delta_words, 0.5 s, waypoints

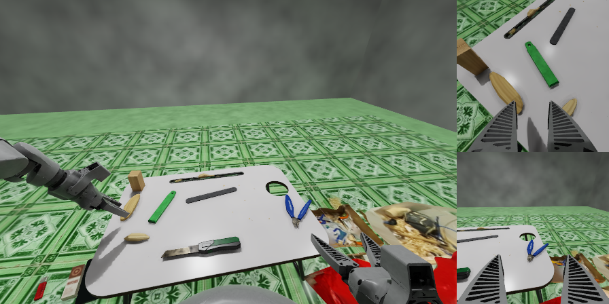R 287 438 305, 0 34 94, 100 -3 1, 119. L -414 544 502, 31 88 35, 75 0 -67, 62. Base. Camera 634, 0 50 87, 100 0 0

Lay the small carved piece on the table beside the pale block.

R right 0 close 1 L right 22 up 3 near 48 cw 32 close 2 B500500500
